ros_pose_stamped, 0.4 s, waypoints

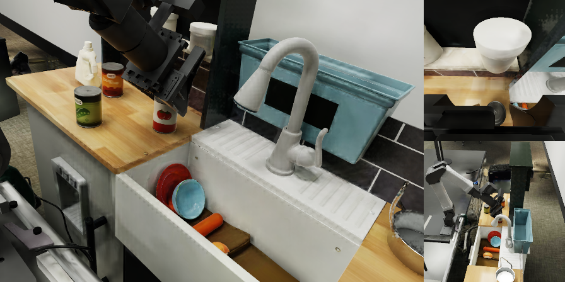R 333 57 195, 76 0 -65, 0 -100 1, 71. Camera -26 -315 442, 69 50 -52, 65 -74 15
pose: {position: {x: 0.3331, y: 0.0574, z: 0.1948}, orientation: {x: 0.908, y: 0.002, z: 0.419, w: 0.002}}
gripper: {position: 0.0706}

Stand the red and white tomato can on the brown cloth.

pose: {position: {x: 0.3281, y: 0.0561, z: 0.1891}, orientation: {x: 0.912, y: 0.000, z: 0.411, w: 0.005}}
gripper: {position: 0.0702}
